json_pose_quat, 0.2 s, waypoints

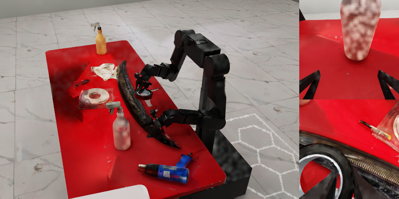R 360 -139 111, 61 32 -73, 43 -90 -3, 26. L 441 238 91, 93 1 -38, 0 -100 -3, 99. Camera 875 1481 1208, -29 -77 -56, -94 35 0
{"right": {"position": [0.360, -0.139, 0.111], "rotation": [0.095, -0.907, -0.201, -0.358], "gripper": 0.026}, "left": {"position": [0.441, 0.238, 0.091], "rotation": [0.013, -0.830, 0.007, -0.558], "gripper": 0.099}}

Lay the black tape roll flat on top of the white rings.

{"right": {"position": [0.459, -0.227, 0.116], "rotation": [0.044, -0.926, -0.104, -0.359], "gripper": 0.000}}
